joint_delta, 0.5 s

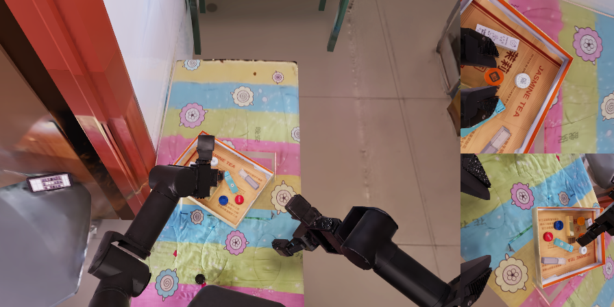R joints -41 -56 52 -121 -60 60 2, 426 -119 114, 33 47 -82, 82 -57 0, 82. L joints -49 11 -37 -59 67 55 42, 628 116 41, 50 -1 -87, -1 -100 0, 29. Camera 42 7 1267, 48 3 -88, 6 -100 0

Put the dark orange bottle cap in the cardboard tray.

L479490461563500456467471
